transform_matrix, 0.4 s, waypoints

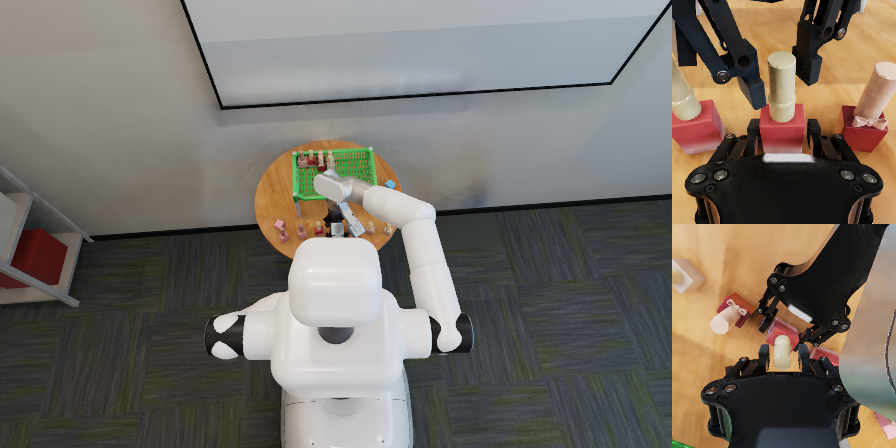R 494 5 81, 0 0 -100, -55 84 0, 27. L 487 2 19, 90 1 -44, 2 -100 0, 39. Camera -194 -13 1340, 48 1 -88, -1 -100 -2
right matrix: -0.837 -0.546 0.002 0.494 -0.547 0.837 -0.001 0.005 -0.001 -0.002 -1.000 0.081; gripper: 0.027
left matrix: 0.441 0.016 0.897 0.487 0.007 -1.000 0.014 0.002 0.897 0.001 -0.441 0.019; gripper: 0.039

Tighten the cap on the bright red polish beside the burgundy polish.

right matrix: -0.833 -0.553 0.002 0.495 -0.553 0.833 0.000 0.003 -0.002 -0.001 -1.000 0.081; gripper: 0.000
left matrix: 0.442 0.026 0.897 0.488 0.011 -1.000 0.023 0.003 0.897 0.000 -0.442 0.020; gripper: 0.000
